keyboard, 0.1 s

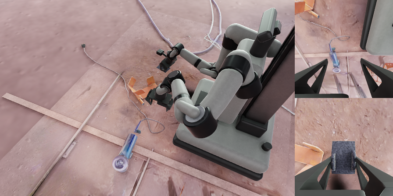R 121 1041 1106, -30 91 27, 66 0 75, 61. L 59 860 616, -2 100 1, 90 3 -44, 89. Camera 1145, 0 79 62, 100 0 0

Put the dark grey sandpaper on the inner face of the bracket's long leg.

R> a5 r1 s7 q1 x7
